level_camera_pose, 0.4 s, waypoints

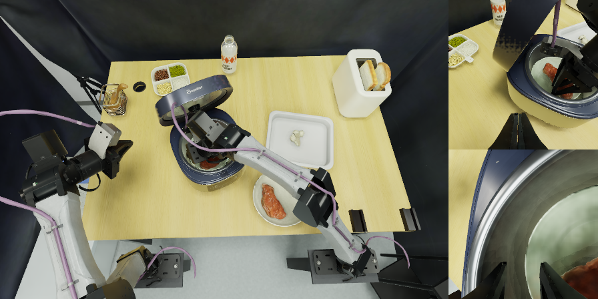R -118 782 323, -54 83 15, 76 40 52, 25. L -268 615 281, 54 51 67, 78 -1 -62, 0. Camera 939, -2 92 39, 100 2 0
R470696331446583515576540552025 L433654320554551567578499438000

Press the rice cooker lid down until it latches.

R484680324447582522572529564025
